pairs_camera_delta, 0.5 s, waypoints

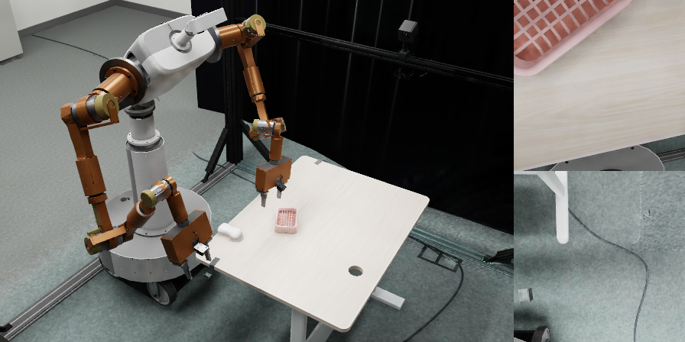R -176 287 1580, 25 88 40, -55 47 -69, 84. L 54 106 1954, -7 90 44, -63 30 -71, 84. Camera 1294, 0 -83 -56

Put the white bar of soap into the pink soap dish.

R: position x=+1 y=-2 z=+0 rotation rx=+0.1 ry=+0.0 rz=-0.1 grip=-1 | L: position x=-160 y=+71 z=-48 rotation rx=+5.0 ry=-2.4 rz=-11.0
